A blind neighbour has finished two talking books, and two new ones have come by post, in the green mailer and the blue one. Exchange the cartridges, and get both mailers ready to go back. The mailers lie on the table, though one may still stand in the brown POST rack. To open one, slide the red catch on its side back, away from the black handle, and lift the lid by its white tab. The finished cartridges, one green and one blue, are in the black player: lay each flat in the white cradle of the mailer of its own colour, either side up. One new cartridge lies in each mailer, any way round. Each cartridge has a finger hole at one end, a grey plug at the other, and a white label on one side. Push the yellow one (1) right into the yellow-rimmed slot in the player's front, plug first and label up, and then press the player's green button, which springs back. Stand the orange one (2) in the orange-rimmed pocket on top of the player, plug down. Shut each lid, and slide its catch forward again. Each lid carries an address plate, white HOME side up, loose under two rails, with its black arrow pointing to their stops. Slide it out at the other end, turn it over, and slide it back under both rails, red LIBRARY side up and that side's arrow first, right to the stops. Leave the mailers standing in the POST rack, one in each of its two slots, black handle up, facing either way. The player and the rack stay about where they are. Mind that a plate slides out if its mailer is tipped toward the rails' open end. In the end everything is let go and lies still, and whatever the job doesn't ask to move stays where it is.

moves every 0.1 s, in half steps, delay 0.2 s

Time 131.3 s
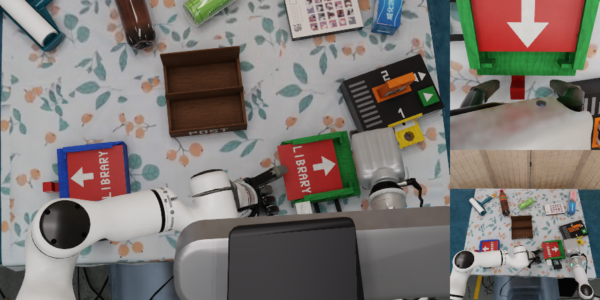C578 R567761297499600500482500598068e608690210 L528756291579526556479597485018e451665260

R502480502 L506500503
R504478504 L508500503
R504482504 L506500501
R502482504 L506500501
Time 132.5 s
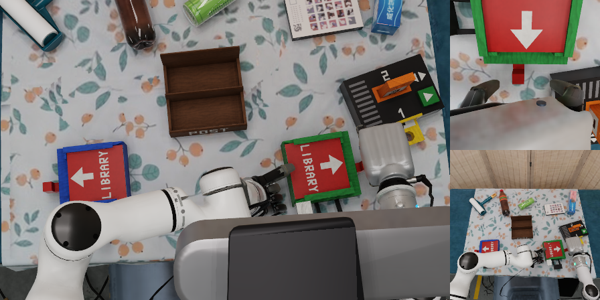C578 R568754297499600500483500598068e612685211 L531756292578526556479597485018e454667259

hold
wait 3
R495502489507488493510 L486498497
R492502477515474487510 L473498493
R491510467515472487507 L448488495499502506500
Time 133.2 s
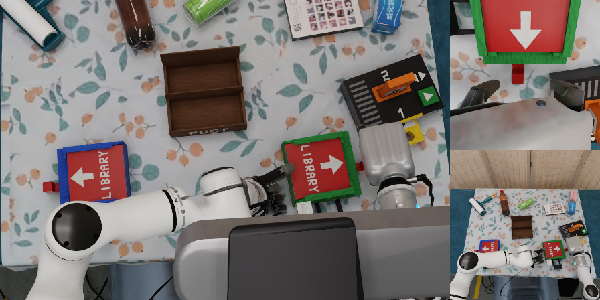C578 R567752297501600503479497598071e612685209 L531756291579526556479597485018e452666259

R495510467513474485500 L434476494499502510500
R494508475509480489500 L442478495499500510500
R494508473511478487500 L445488489496502520540
R495508469515474485500 L439490484493506529540
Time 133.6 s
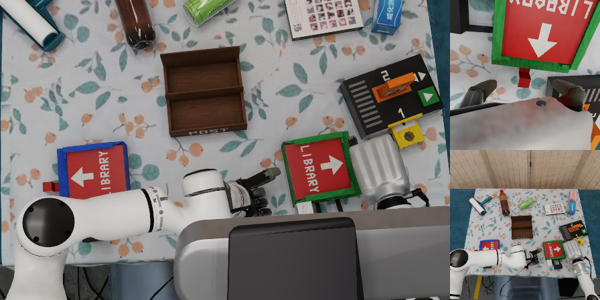C578 R565753292507599514463490592075e612685201 L523753289579529555476596485018e447662260

R495512465518470482500 L437490484493506531540
R495508467518468482500 L437490486493506531527
R493506467518468482500 L437490486495506534513
R493506469520470482500 L435490488495504534500
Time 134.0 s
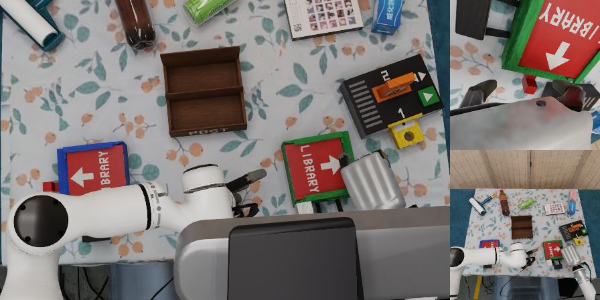C578 R563754287511596526446484582075e613683198 L512751285574545550458589482070e448656261

R491506469520470484500 L437490486493506533500e520490500
R491506469517468486500 L435490486493506533500e520494498
R491504469517468486500 L437490482493506533500
R491504467520470484500e497504506 L437492482493506533500
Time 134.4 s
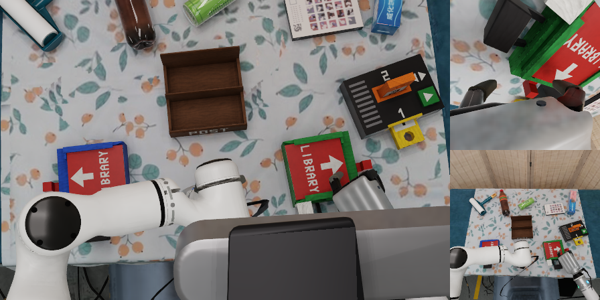C578 R562754281514590542427480566075e615681201 L499749282563564544438576480075e452652261

R489506467519470486500e496508504 L431496481493506533500
R489508467517470486500 L428498477493506531500
R494504481509482491500 L453498486496504520500
R494502483509484493500 L453502486496504518500
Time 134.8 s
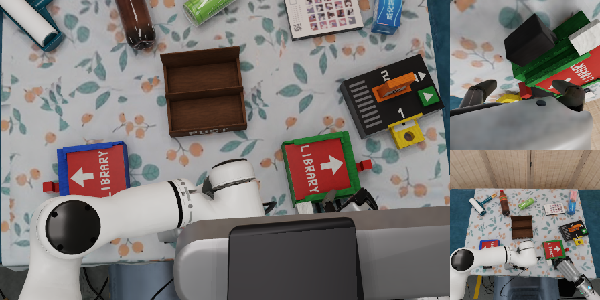C578 R560755274512581557413481545075e614681204 L487747278549579537422559480075e457651260

R492504477513478491500 L438504480494504524500
R494506477511480491500 L441504482494504522500
R492504479511482491500 L443506483496504522500
R490504477513478489500 L434508478494506524500e496524500
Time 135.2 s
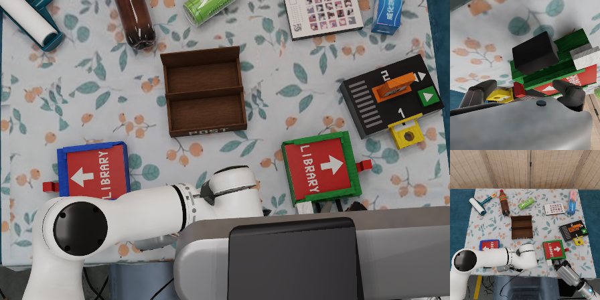C578 R558755271509575565406484531075e614682206 L477748274539586532414546480076e458652260

R492506477511480491500 L440506480494504522500e494522501
R494504479511480491500 L440506480494504522500
R490504477513478491500 L432506477494506524500
R492506479511480491500 L438506480494504522500
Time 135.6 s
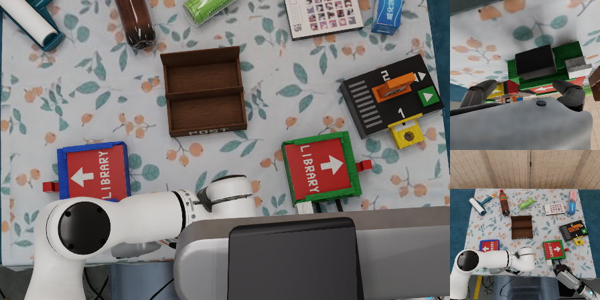C578 R557756267504569573402488517076e613683208 L466749270527592527407533482076e458655260

R492506477509480491500 L439506482496504522500
R492504477511480491500 L437506482496504524500
R494504479511482491500 L439504482494504522500
R495504487505488494500 L463502490497502512500
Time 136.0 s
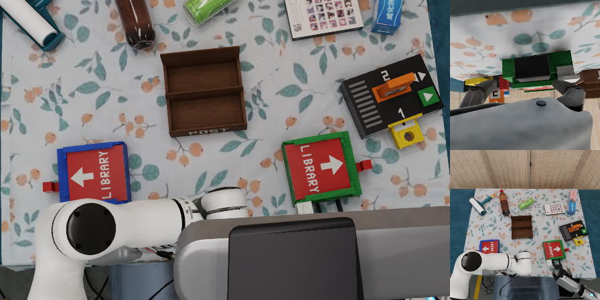C578 R555756263498562579400494502076e613684211 L454750265514596522403518484076e458658260

R495504487502490496500 L471500493499502510500
R497504488505490494500 L469502491499502512500
R499504488505490494500 L469502491497502512500
R499504490504492496500 L472500495499502510500
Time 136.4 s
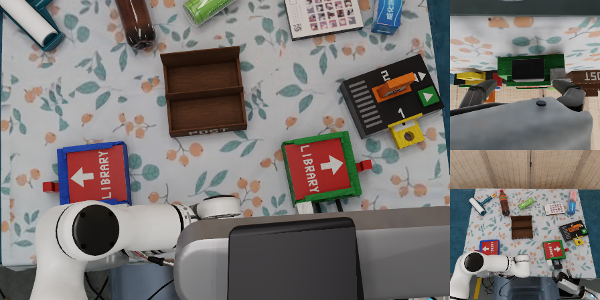C578 R554756260493558581400498492076e613684213 L447751262506598519401509486076e458661259

R499504492504494496500 L476500498499502508500
R497504492502494498500 L480500496499500506500
R499502492502494498500 L480500496499500506500
R499502492502494496500 L480500496499502508500
